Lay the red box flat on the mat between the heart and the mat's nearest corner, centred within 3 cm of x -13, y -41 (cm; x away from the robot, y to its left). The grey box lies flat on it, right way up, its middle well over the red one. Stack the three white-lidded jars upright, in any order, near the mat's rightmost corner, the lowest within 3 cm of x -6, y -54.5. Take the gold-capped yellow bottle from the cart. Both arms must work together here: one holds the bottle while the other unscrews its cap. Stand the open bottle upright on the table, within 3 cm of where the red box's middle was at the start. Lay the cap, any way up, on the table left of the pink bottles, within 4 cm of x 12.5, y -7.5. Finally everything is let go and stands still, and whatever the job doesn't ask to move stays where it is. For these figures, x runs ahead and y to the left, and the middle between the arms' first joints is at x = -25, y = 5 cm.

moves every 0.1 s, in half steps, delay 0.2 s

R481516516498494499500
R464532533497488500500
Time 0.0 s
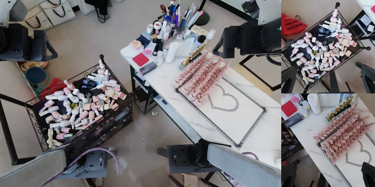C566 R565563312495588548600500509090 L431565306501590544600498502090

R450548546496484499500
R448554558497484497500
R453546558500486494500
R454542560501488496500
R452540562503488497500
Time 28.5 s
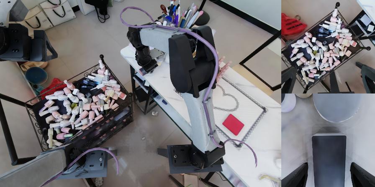C566 R513637350521597515558500419058 L431565306501590544600498502089

R502500501501500498460
R502498501501500498460
R502498501501500498465
R502498501501500498465
R502498501501500498465
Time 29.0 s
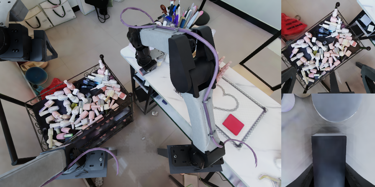C566 R513637350521597515558500419036 L431565306501590544600498502089

R502470501
R502442501
R508402491
R512366486
R524346465506498502490
R536334452510496503490
R531370461510498503490
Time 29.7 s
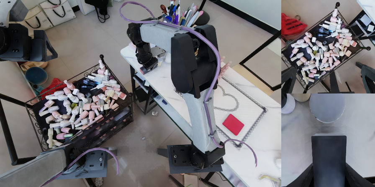C566 R514628348523597513558497419036 L431565306501590544600498502089

R545396447506496502490
R556418437503496500490
R569434425501494498490
R570428436506494502490
R563434448509492502490
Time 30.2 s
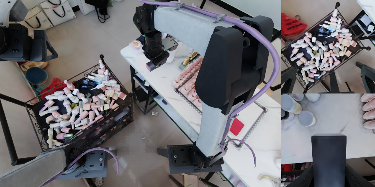C566 R524610336522597514558499418036 L431565306501590544600498502089

R562450455509492502490
R562464455506492502490
R563470457506492502490
R565470458507492504490
R564472460507490504490
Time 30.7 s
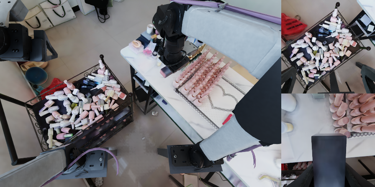C566 R538604325522597514558499419036 L431565306501590544600498502089

R559476461507490504490
R559478461506488505490
R559480458506488505490
R556482459508488506490
R556482459508488506490
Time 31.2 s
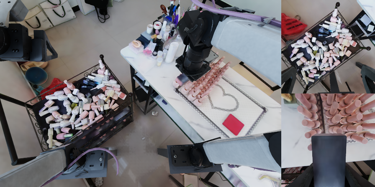C566 R554603314522597513559498419036 L431565306501590544600498502089

R556482459508486506490
R552482463506486505490
R555484463506486505490
R555486463506484505490
R555488463506486505490
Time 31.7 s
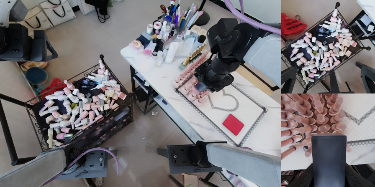C566 R567602305520597514559499419036 L431565306501590544600498502089

R555488463507484504490
R555492466509482502490
R555494466509482502490
R556498469510482501490
R559502471511480499490
